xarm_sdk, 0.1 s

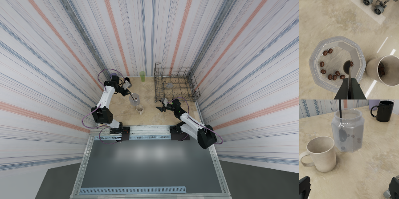R 220 -87 178, 42 86 -28, 90 -44 -1, 80. L 321 198 230, 23 -55 -80, -77 -61 19, 3. Camera -167 -2 954, 49 0 -87, -1 -100 -1
right.set_servo_cartesian([220.1, -87.2, 178.1, -177.7, -74.0, 61.6])
right.set_gripper_position(746)
left.set_servo_cartesian([321.1, 197.9, 230.2, 166.3, -34.6, -43.9])
left.set_gripper_position(24)

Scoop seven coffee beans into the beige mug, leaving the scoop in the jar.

right.set_servo_cartesian([220.0, -87.2, 178.0, -177.5, -74.0, 61.3])
right.set_gripper_position(751)
left.set_servo_cartesian([326.9, 197.2, 222.7, 168.0, -35.9, -45.8])
left.set_gripper_position(0)
